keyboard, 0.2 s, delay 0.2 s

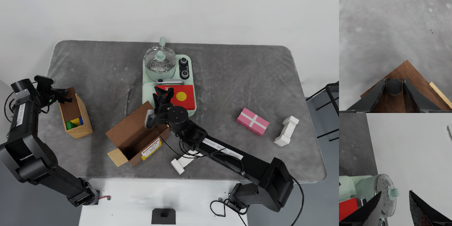R -24 667 364, -47 22 85, 21 -91 35, 30. L -441 812 439, 18 71 68, 96 0 -26, 16. Camera 941, 4 92 39, 100 -4 0

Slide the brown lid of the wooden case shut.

L> d5 s11 x16
